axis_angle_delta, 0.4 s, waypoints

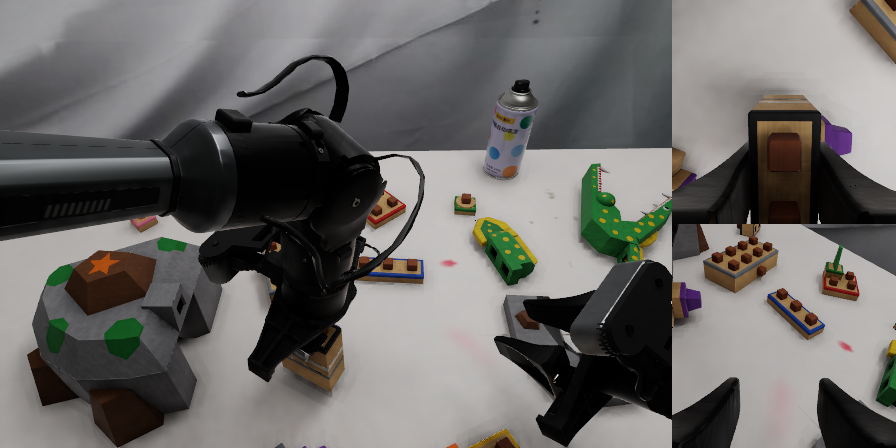R 270 -175 104, 67 57 -48, 70 -70 13, 43. L 284 33 82, 9 15 -98, 86 -51 0, 31. Camera 27 -15 471, 73 4 -68, 0 -100 -5

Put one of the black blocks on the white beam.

right position: 0.0 0.0 0.0; gripper: 4.4
left position: 0.0 0.1 -1.3; rotation: -0.90 0.42 -0.14 0.2; gripper: 2.0
